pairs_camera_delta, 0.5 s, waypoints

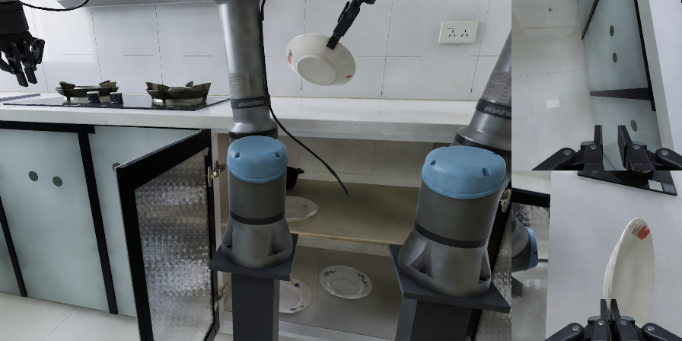R 194 -323 797, -38 66 64, 29 -58 76, 4. L -559 -222 770, -10 79 61, 36 -54 76, 20. Camera 863, 0 -95 -31

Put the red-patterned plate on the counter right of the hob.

R: position x=+66 y=-16 z=+182 rotation rx=+16.0 ry=+15.3 rz=-15.7 grip=-4 | L: position x=+0 y=+0 z=+0 rotation rx=+0.0 ry=+0.0 rz=+0.0 grip=-1
